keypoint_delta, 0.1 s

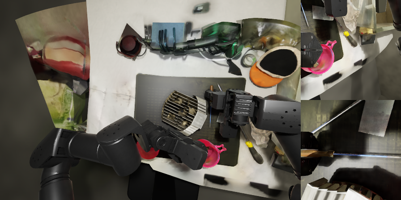R 207 691 17, 0 97 23, -100 -1 2, 14. L 131 531 -203, 68 66 -33, -39 -6 -92, 0. Camera 713, -12 99 -3, 99 12 0

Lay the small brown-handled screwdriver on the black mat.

R500500500530500500470500500 L497502487482502464514505538
